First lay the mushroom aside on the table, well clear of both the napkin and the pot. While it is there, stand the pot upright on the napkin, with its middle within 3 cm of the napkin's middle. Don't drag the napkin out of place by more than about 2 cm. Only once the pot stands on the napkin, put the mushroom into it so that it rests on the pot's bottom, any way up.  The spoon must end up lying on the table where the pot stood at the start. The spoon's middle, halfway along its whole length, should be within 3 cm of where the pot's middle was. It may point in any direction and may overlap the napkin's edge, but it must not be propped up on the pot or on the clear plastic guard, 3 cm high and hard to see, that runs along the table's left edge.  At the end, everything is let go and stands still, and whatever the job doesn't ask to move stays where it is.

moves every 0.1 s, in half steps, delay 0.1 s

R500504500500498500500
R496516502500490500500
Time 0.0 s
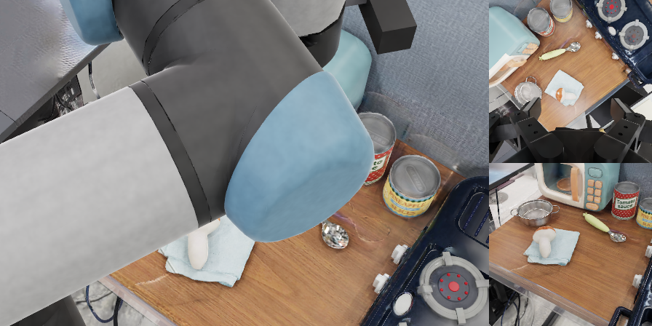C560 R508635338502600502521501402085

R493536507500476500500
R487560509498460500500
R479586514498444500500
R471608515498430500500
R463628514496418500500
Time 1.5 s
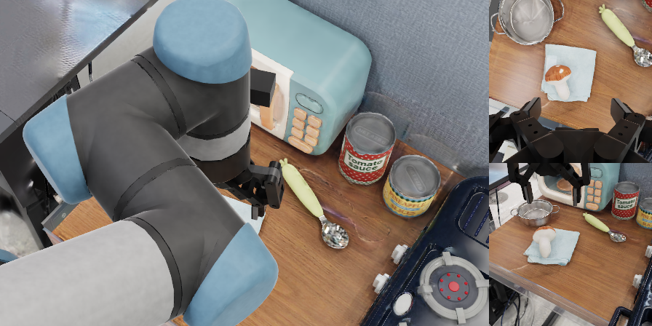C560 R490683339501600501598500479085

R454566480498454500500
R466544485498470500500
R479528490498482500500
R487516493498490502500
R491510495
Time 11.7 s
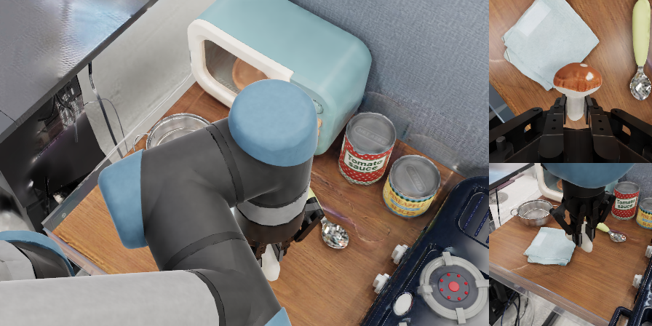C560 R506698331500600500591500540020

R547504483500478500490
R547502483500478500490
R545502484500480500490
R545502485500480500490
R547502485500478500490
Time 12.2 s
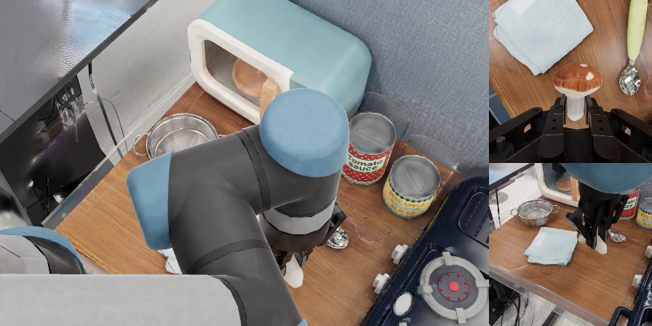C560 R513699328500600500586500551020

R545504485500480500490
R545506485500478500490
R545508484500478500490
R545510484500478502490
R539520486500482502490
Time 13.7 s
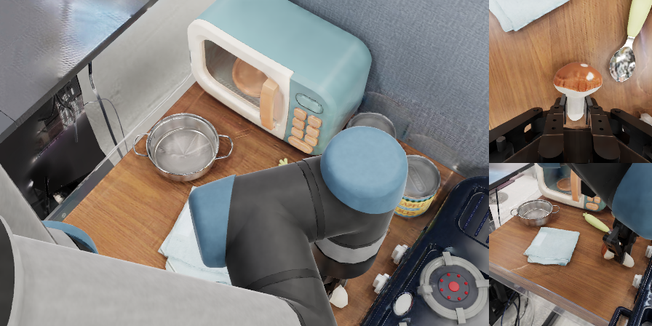C560 R525707325500600500574500567020

R496506498498500502520
R496504498498500502520
R498504498498500500515
hold
hold
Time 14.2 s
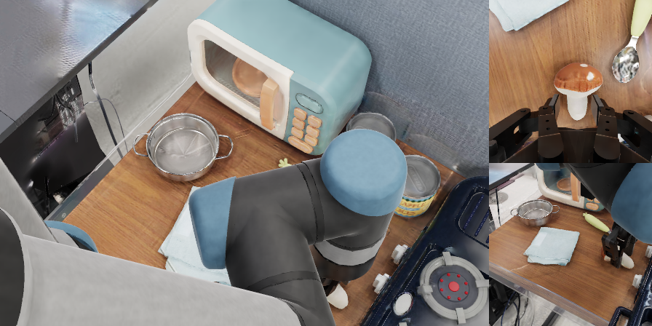C560 R525708324500600500574500567040

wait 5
R500486500
R500474500
R500464500
R502464502
R502460502
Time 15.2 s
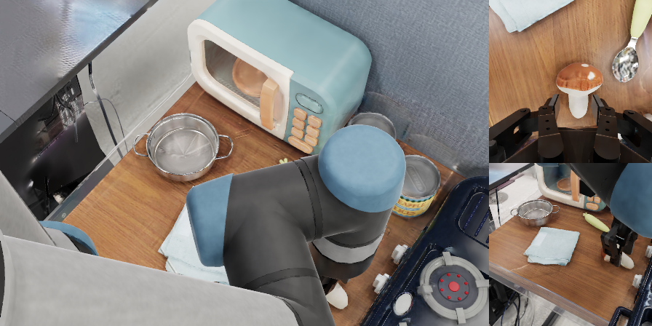C560 R525706324500600499574501567040

R502456502
R504452502
R504448502
R504450502
R504450502
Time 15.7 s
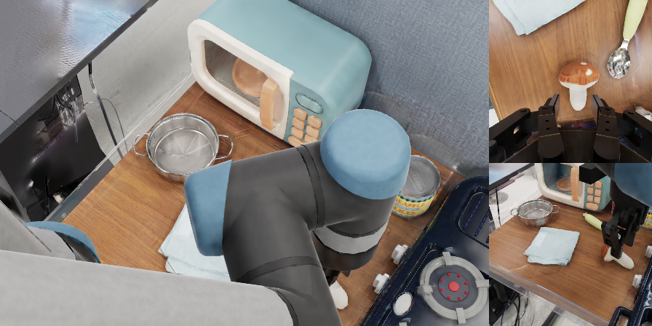C560 R525700324500600499574501567040

R504448502
R504450502
R504462500
R502472500
R502482500
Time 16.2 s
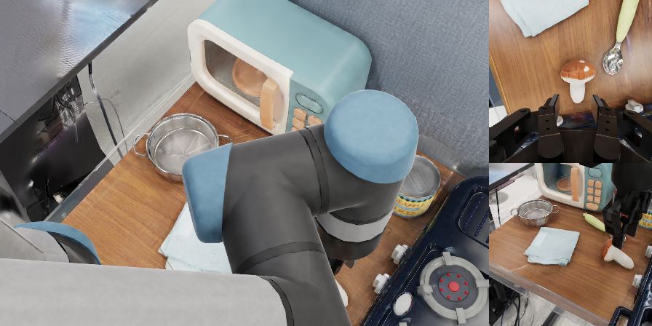C560 R525694324500600499574501567040

R504488500
R504492502
R504494502
R504496502
R502498500
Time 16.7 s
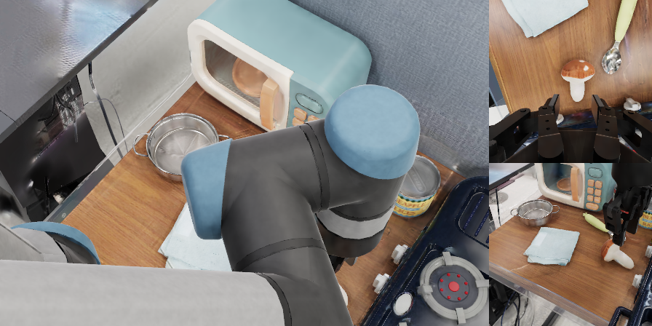C560 R525692324500600499574501567040

R502498500
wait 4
R495502507
R483502528502500498500
R462504558502500496500
R433506593501500492500
R402508624503500490500
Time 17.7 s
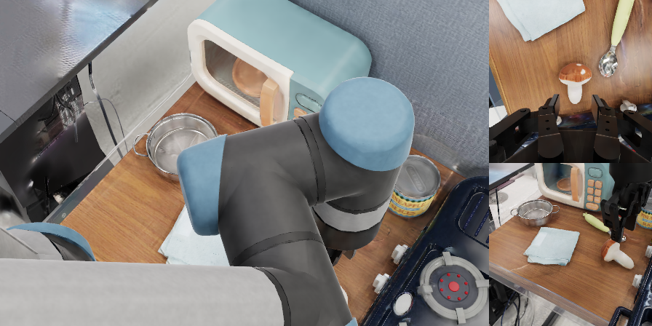C560 R524692327501600500574499567040

R368510646505500487500
R337510657507500487500
R310512656509500487500
R293510643513500489500
R287510624513500491500
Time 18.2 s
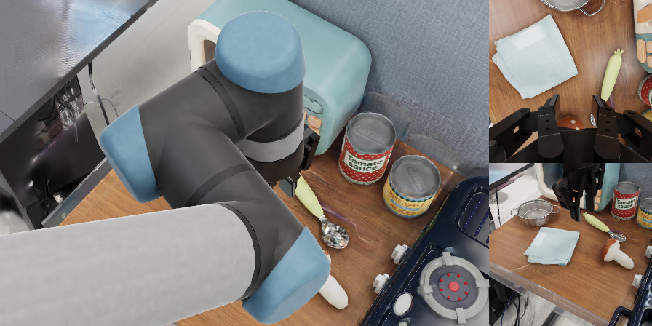C560 R505692349508600503574492567040

R295510599515500492500
R318508572514500495500
R360508548510500497500
R406508527506500497500
R443506512
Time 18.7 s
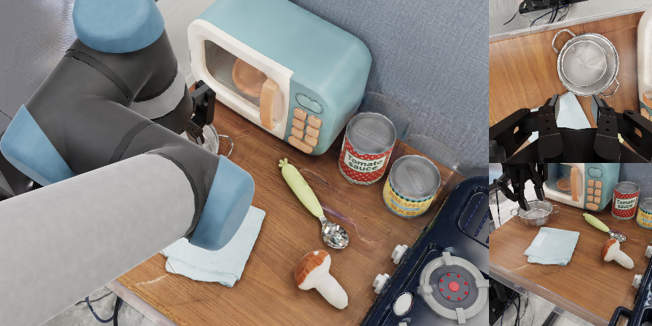C560 R477693364512599510574484566040

R470506503
R484506500
R492506497
R494506497
R496506496
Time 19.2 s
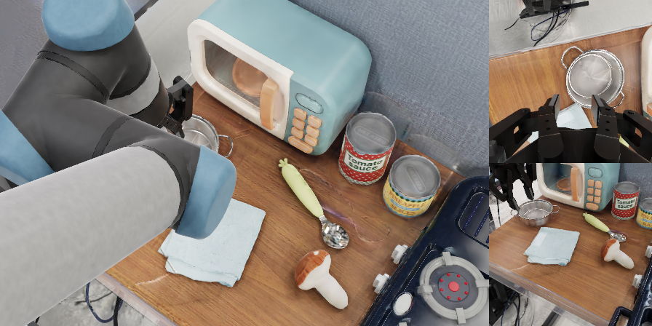C560 R472693365513599511573483566040

R498504498
hold
hold
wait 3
R494508503500498500495
R489514507500496502495
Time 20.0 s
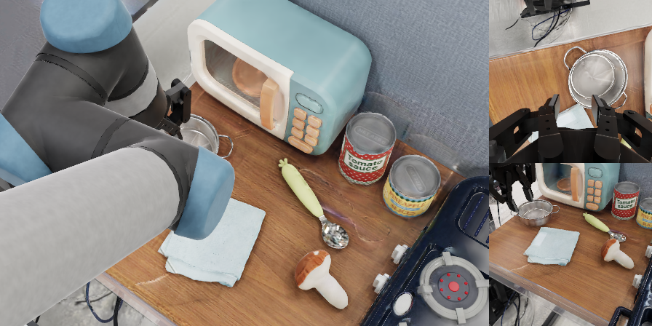C560 R471694365513599511573484566040

R485522510502494502495
R485520510502494502490
R487524507
R489524507
R492526505
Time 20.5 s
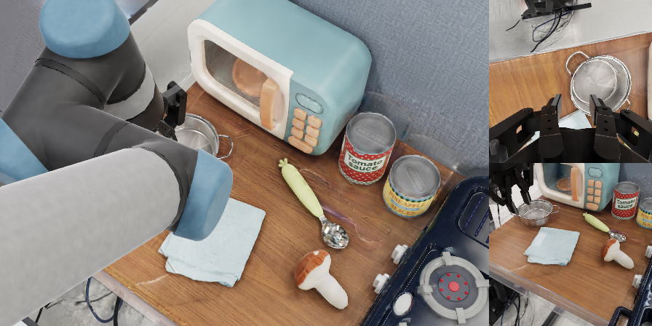C560 R470696366512599512572484567033

R494526505500496500500
R494524505
R494522505
R496520504
R496516502
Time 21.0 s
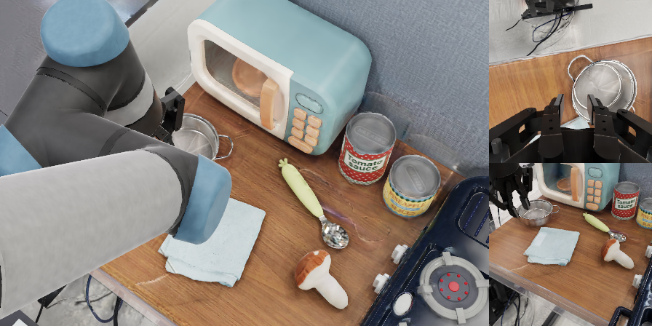C560 R469700367512599512571484568030

R498514502
R498514502
R500512502
R500512502
R500512502
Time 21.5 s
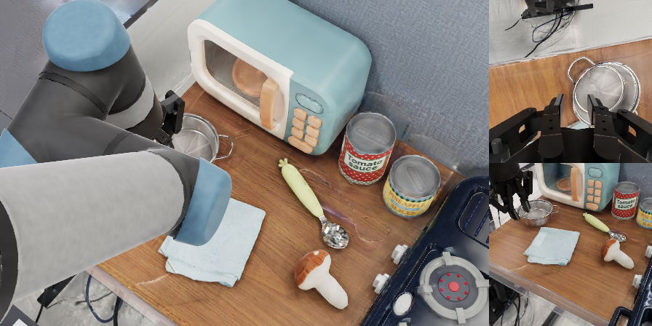C560 R469702367511599512571484568030

R500512502
R500510500
R500510500
R500510500
R500508500
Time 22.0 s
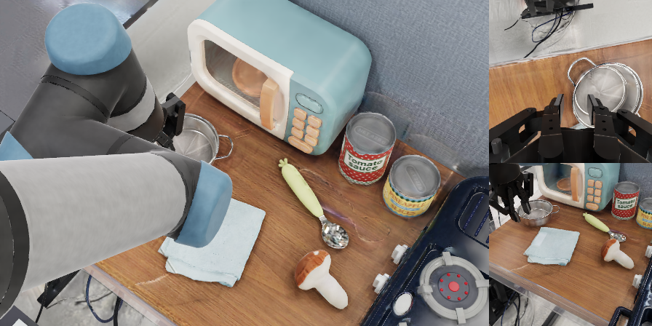C560 R469704367511599512571484568030

R500508500
R500508502
R500508502
R500510502
R500510500
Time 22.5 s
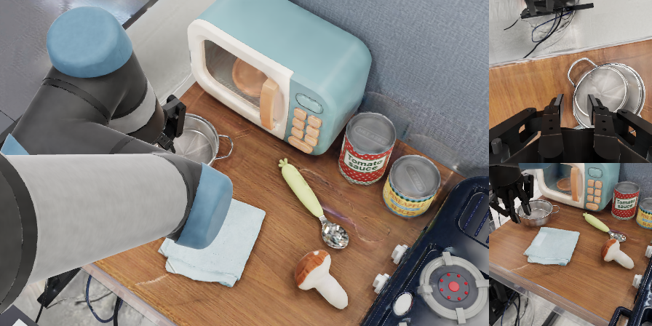C560 R469705368511599512571484568030

R500508500
R500506500
R500504500
hold
hold
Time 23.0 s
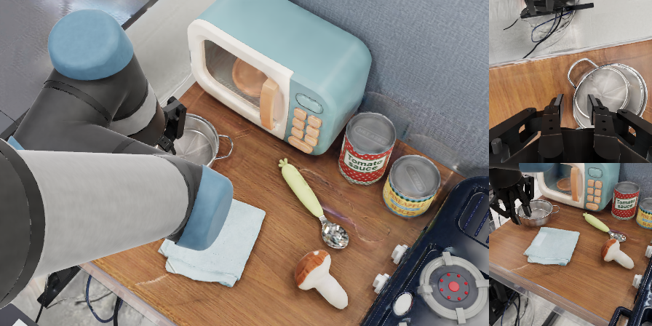C560 R469706368511599512571484569030

hold
hold
hold
R500500500500500500470
R500500500500500500470
R500500500500500500470
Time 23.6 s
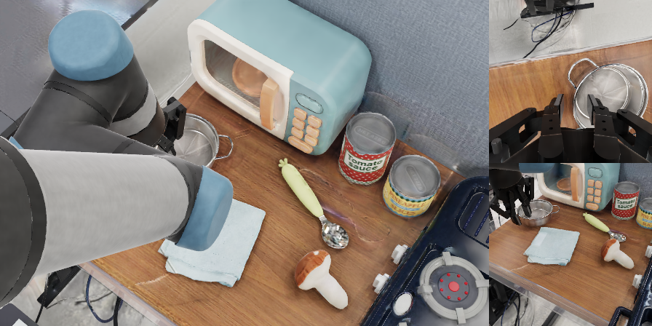C560 R469706368511599512571484569030

hold
R500500500500500500483
R500500500500500500492
R500500500500500500492
R500500500500500500492
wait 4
R500488500
R500476500
R500464500
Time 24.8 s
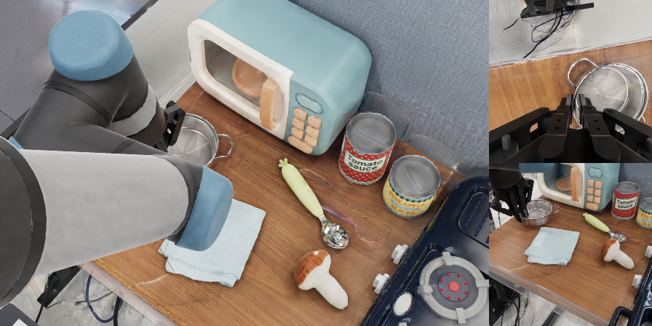C560 R469706367511599512571484569008

R502454502
R502450502
R502450504
R502460504
R502472504
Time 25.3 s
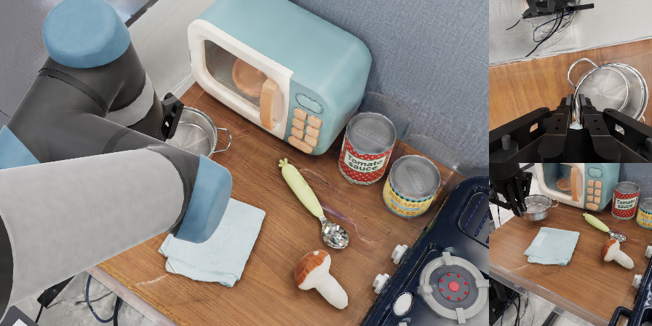C560 R469701367511599511571484569008

R502482504
R502488504
R503490506
R503492506
R503494506
